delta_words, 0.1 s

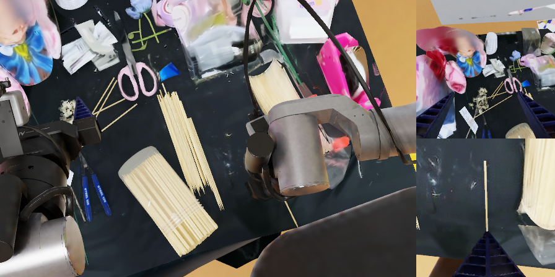R 132 992 124, 0 100 -1, 91 0 41, 1. L -244 765 211, -15 58 80, 98 -3 21, 103. Camera 1009, 0 98 21, 100 0 0

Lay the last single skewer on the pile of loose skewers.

R left 9 up 17 away 5 tipaway 0 close 1
